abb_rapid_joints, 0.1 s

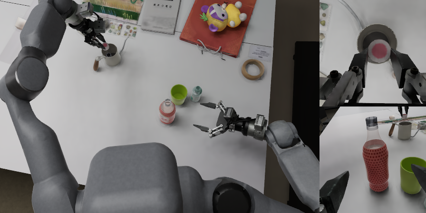R joints -135 27 81 121 56 9 -51, 303 -203 175, 39 87 -29, 91 -40 1, 87. L joints -45 -75 113 -38 -71 -4 75, 659 162 137, -3 -35 -93, -100 8 0, 30. Camera 22 -45 1159, 31 -1 -95, -7 -100 -1
T_ROB_R: MoveAbsJ [-135.4,27.4,80.5,121.0,55.7,9.3,-51.1], vmax, fine, tool0;
T_ROB_R: g_MoveTo 87.2;
T_ROB_L: MoveAbsJ [-45.4,-75.5,112.9,-38.1,-71.2,-3.9,74.7], vmax, fine, tool0;
T_ROB_L: g_MoveTo 29.8;

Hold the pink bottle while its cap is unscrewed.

T_ROB_R: g_MoveTo 88.2;
T_ROB_L: MoveAbsJ [-43.2,-76.5,112.9,-37.6,-71.2,-3.9,72.8], vmax, fine, tool0;
T_ROB_L: g_MoveTo 0.0;
